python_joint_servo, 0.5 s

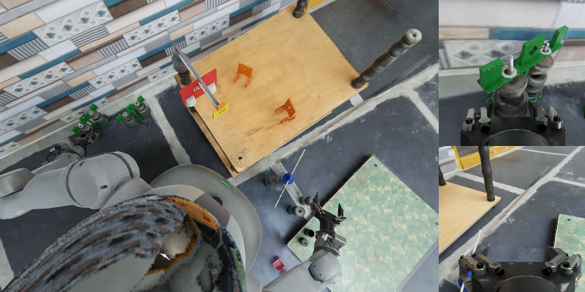R joints -83 80 54 107 -2 -27 -39, 427 -328 240, 79 23 -57, 26 -97 -2, 97. L joints 118 -54 -38 -58 -95 -18 12, -61 729 58, 42 55 -72, 86 -50 12, 58. Camera 128 8 1257, 16 14 -98, 67 -75 0
right.servo_j([-1.448, 1.390, 0.938, 1.861, -0.043, -0.471, -0.686])
right.gripper.move(0.097)
left.servo_j([2.057, -0.944, -0.669, -1.013, -1.666, -0.310, 0.216])
left.gripper.move(0.058)

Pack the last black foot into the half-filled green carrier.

left.servo_j([1.939, -1.004, -0.616, -0.912, -1.544, -0.530, 0.138])
left.gripper.move(0.017)
